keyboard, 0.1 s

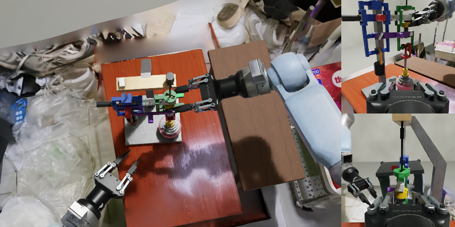R 1 1091 371, -95 25 -16, -17 0 99, 38. L -99 1196 254, 55 27 79, 81 2 -58, 32. Camera 1352, 0 95 30, 100 0 0

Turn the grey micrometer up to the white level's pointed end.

R> s1 e4
